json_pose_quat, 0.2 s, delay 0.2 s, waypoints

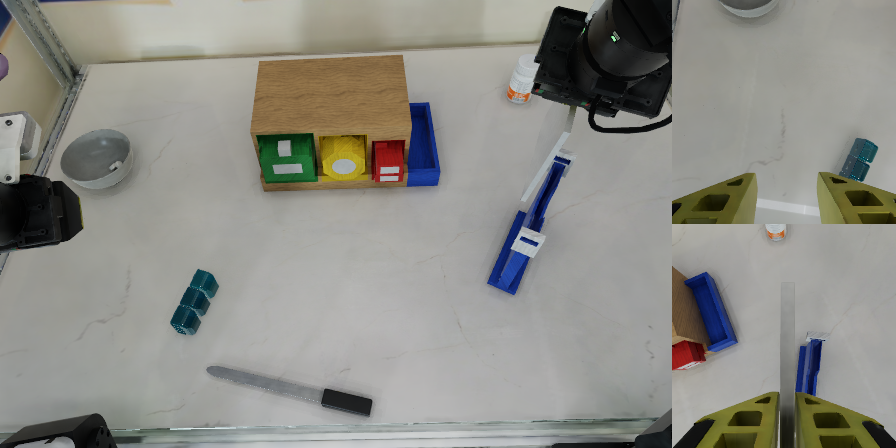R 315 -208 294, 54 -19 -82, -40 -92 -5, 6. L 238 342 211, 50 8 -86, 15 -99 -1, 29. Camera -41 14 619, 54 4 -84, -1 -100 -5
{"right": {"position": [0.315, -0.208, 0.294], "rotation": [0.037, 0.932, -0.202, 0.299], "gripper": 0.006}, "left": {"position": [0.238, 0.342, 0.211], "rotation": [0.022, -0.963, -0.073, -0.259], "gripper": 0.029}}

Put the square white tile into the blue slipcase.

{"right": {"position": [0.300, -0.226, 0.277], "rotation": [0.068, 0.930, -0.257, 0.256], "gripper": 0.000}, "left": {"position": [0.238, 0.341, 0.212], "rotation": [0.023, -0.963, -0.074, -0.256], "gripper": 0.030}}
